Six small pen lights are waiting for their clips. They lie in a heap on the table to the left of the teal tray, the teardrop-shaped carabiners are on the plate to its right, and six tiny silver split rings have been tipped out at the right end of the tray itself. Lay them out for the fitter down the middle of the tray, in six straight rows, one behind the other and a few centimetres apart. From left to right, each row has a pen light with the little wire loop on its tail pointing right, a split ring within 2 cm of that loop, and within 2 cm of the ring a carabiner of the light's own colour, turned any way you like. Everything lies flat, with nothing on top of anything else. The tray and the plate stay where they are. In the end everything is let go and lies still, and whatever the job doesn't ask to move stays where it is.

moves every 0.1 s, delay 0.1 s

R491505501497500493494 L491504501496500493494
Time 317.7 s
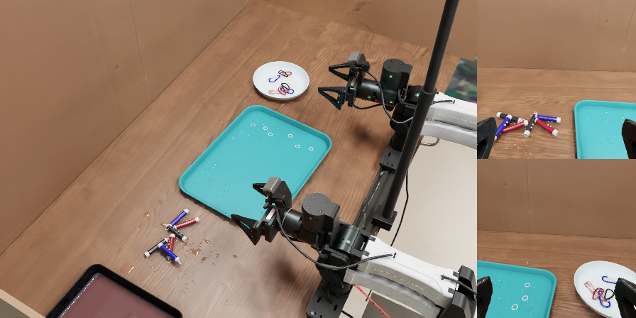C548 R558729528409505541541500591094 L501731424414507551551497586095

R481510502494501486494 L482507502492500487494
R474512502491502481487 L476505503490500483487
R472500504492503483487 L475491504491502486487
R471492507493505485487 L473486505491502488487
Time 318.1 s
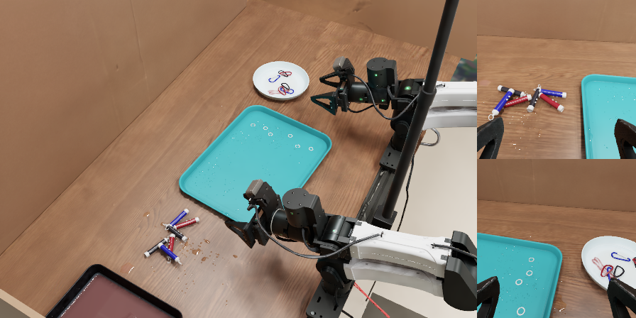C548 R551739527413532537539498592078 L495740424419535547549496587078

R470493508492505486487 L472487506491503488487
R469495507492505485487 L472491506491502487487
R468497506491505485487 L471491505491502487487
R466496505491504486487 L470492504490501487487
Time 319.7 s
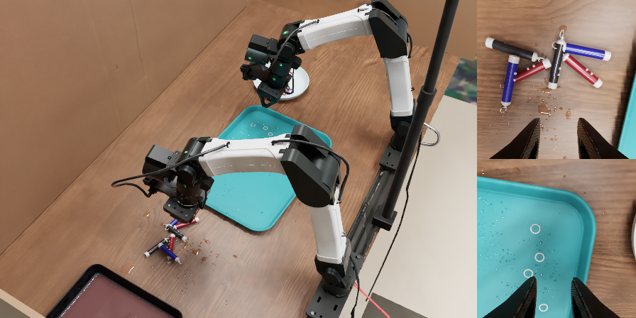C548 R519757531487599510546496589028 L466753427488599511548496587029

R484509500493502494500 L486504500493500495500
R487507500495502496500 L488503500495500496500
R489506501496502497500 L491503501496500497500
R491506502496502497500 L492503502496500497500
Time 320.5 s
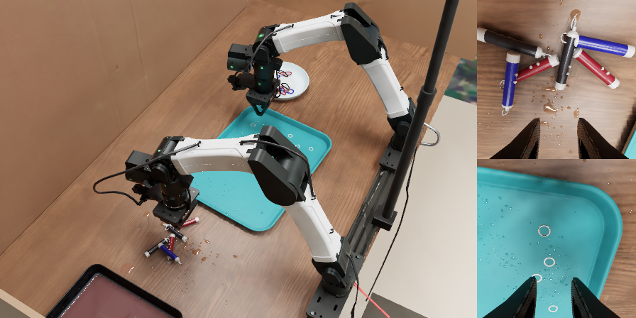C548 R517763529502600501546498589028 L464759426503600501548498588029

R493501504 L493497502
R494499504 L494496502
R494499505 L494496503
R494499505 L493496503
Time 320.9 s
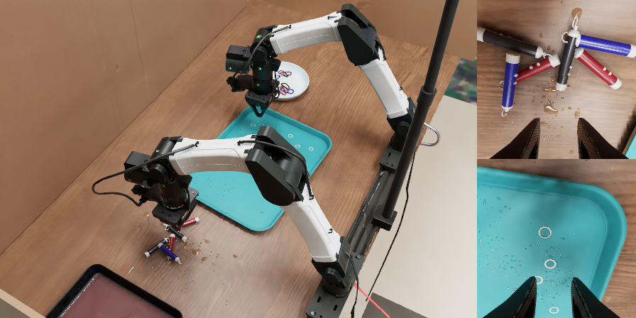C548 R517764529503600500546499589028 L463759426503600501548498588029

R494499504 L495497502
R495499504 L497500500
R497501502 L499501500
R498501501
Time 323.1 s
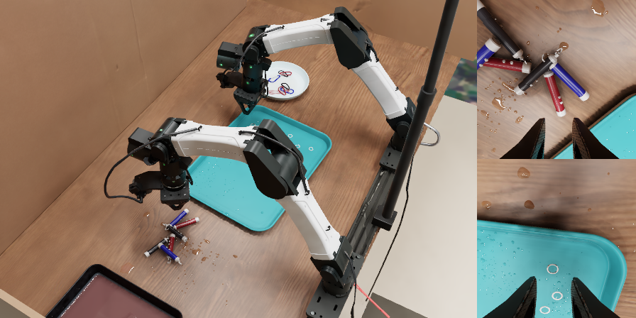C548 R507767532495600502547501588028 L460757439496600502483497599021

R510528489499495495500 L508526496499484496500
R509521490500496496500 L507520497499489496500
R510517490499495496500 L508518496499492496500
R510516490499495496500 L509517496499493497500
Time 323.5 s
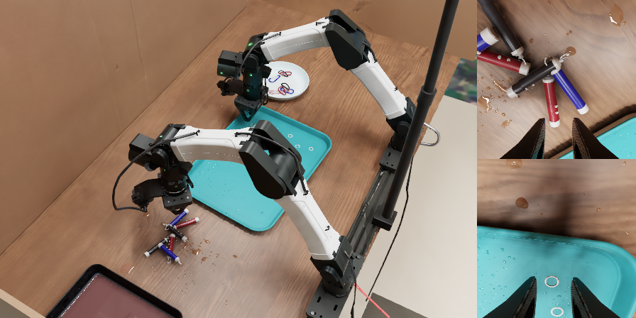C548 R508772532497600501547501588028 L460762439498600502470498596021

R511517490499495495500 L510517495498494496500
R512518489499496495500 L511517495498494496500
R512518489499496495500 L510517495498494496500
R512517489499495495500 L511517495498495496500
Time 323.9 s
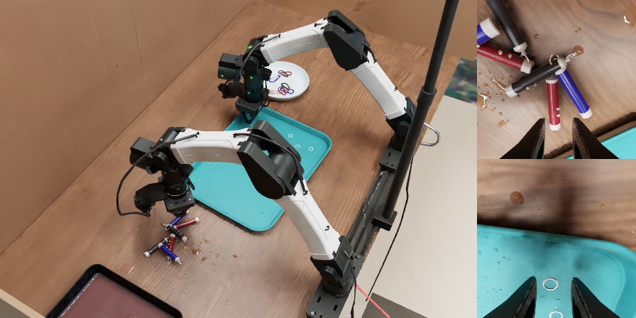C548 R509774531498600501546500589028 L462765438500600501465499594021

R511515490499495496500 L509515495499496497500
R509513490499496496500 L508512496499497498500
R508510490500496496500 L507510496
R508509491500496497500 L506508496
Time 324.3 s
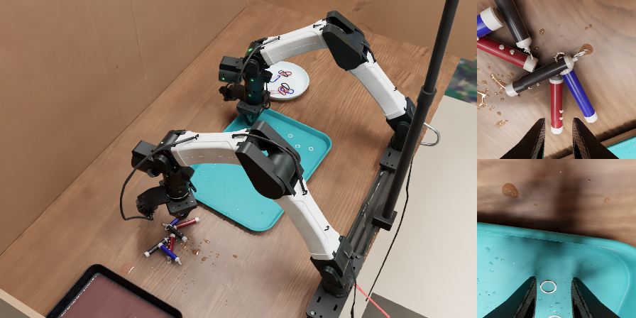C548 R510776531499600500546500589028 L463766438500600500462500592021

R507508491500496497500 L506508497
R507508491500496497500 L506507497
R507507492500496497500 L505505497
R507507492499496497500 L502502498
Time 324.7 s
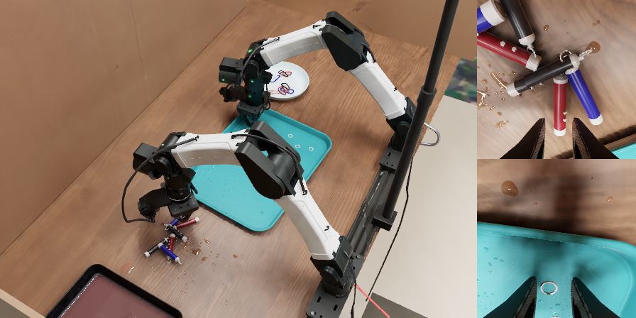C548 R510776531500600501545500589028 L464768437502600500461501592021

R507507492499497497500
R507507492499497497500
R507507492499497497500
R502492493500497500500 L500504501
R497478495501497502500 L501508503
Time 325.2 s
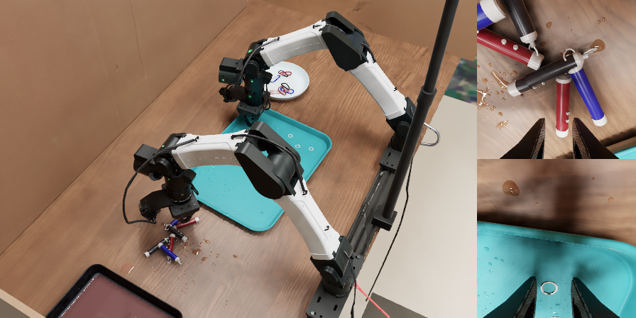C548 R510776531500600501545500589028 L464769437502600500461501592021

R491464496501497505500 L502511504
R488464498502498507500 L503509503
R483460502502498509500 L503513502
R485459502502498508500 L502518501
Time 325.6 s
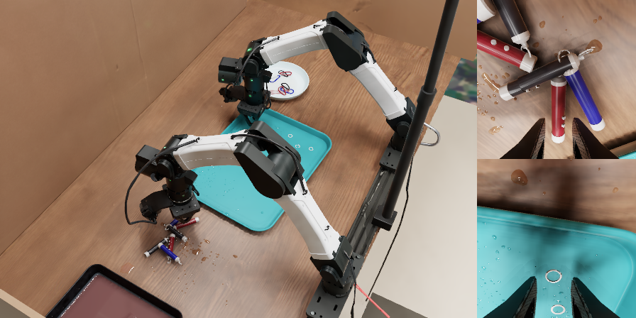C548 R511774529502600500544499590028 L464771438500600500461500592021

R487473502502498507500 L503520500
R489488502502498506500 L504520499
R494493500501498504500 L503514500
R498499499500499502500 L502511500
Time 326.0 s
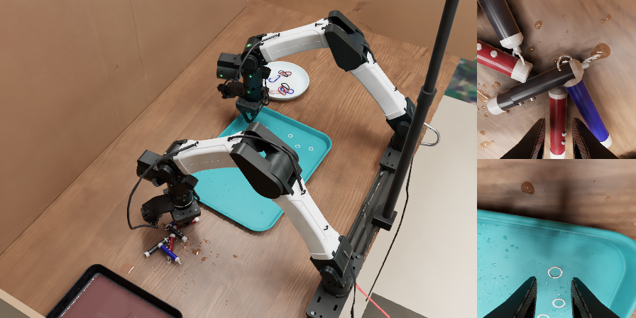C548 R509771530500600500543500590028 L464776438501600500461500592021

R502504498500499500500 L502510500
R505508498500499499500 L502510500
R506509497500499498500 L503510500
R506509497 L502509500
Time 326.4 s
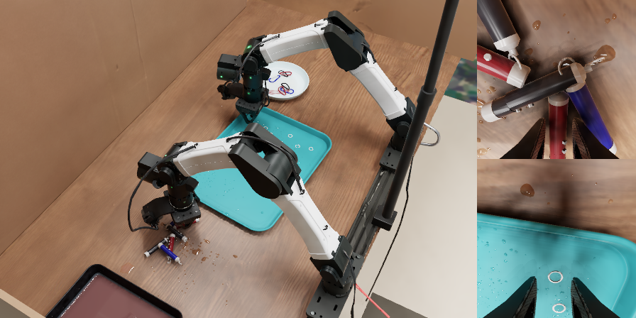C548 R509773530500600500543500590028 L464777438500600500461500592021

R505509498499499498500 L502509500
R505507498 L502509500
R505508498 L502509500
R506509497 L502509500
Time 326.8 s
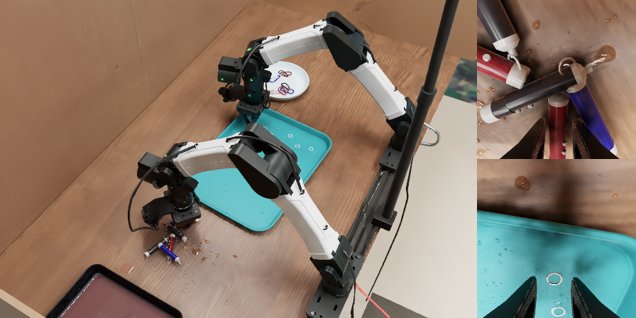C548 R510775530501600500543499590028 L464777438500600500461500592021

R507509497 L502509500
R505505498 L502509500
R503502498 L502509500
R503502498 L502509500
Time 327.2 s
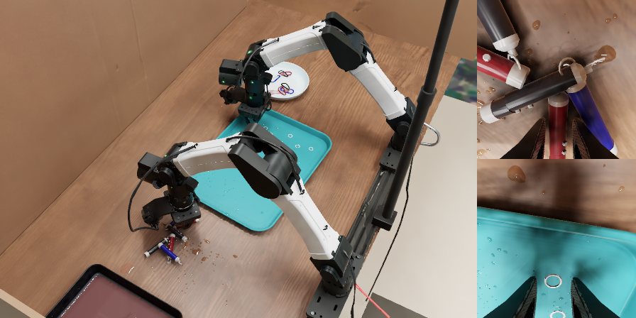C548 R511776529502600500543499590028 L464777438500600500461500592021

R503502498 L502509500
R503502498 L502509500
R503502498 L502509500
R503502498 L502509500
R503502498 L502509500
R503502498500499500494 L502509500499500498494
R503502498500499500494 L502509500499500498494
R503502499500499499487 L503509499499500498490
R504502499501499499487 L503509498498500497493
R504502501502499499491 L504509497498500497500
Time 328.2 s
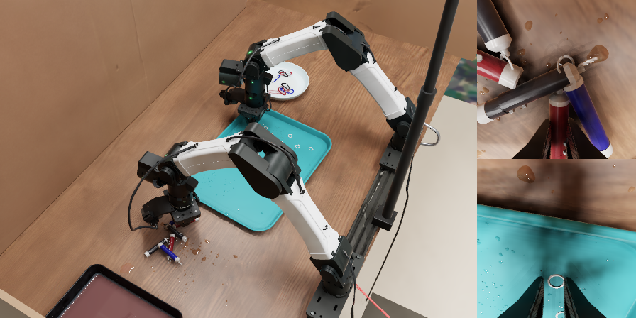C548 R510776528500600498543502590012 L464777439500600501461499592012

R505502503 L503508497498500497500
R505502503 L504509496498500497500
R505502503 L503508497498500498500
R505502503502499498505 L504508497498500497500
R505502503 L504508497498500497500
R505502503 L503508497498500497500
R505502503 L503508497498500497500
R505502503 L503508497498500498500
R505502503 L502508497
R505502503 L504508497498500497500
R505502503 L504508496498500497500
R497480505503500502500 L496490500500500501500
R490458507504500506500 L489472504502500505500
R488452501504500507500 L488459504502504505500
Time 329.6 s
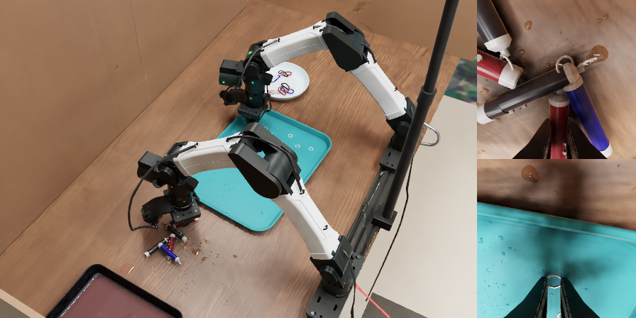C548 R512776528503600497543501591012 L464777439501600501461500592012

R481447496504500510500 L487446505502508506500
R480454481504500509500 L487443505503514508495
R478464469503501509500 L487444505503518509504
R481472469502502508500 L488448505504518509500
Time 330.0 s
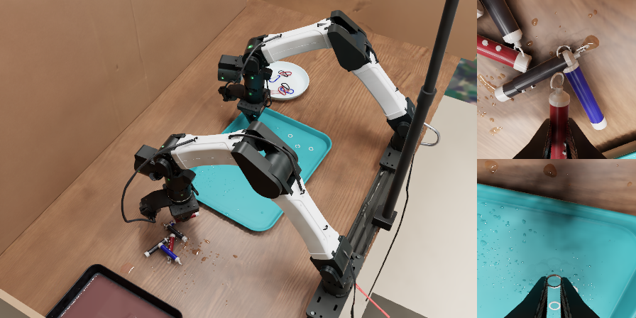C548 R509769522500600499540501592012 L464769439503600499469502595012

R483476468502503506500 L488454505504518509500
R483478468501505506500 L489460505504518509500
R481481463501505505500 L491463504503518508500
R483486462501505504500 L491465504503521508500
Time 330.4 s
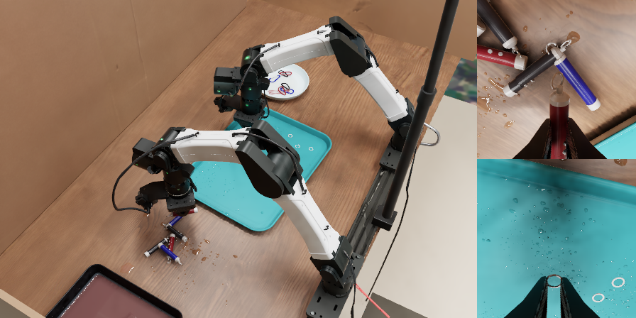C548 R506768510500600499539501592012 L464765439503600499485501599012

R484493463501505503500 L490466504503524509500
R490506475501505501500 L490467504503526509500
R494515487501505499500 L491468504503527509500
R501520497501505498500 L491468504504527509500
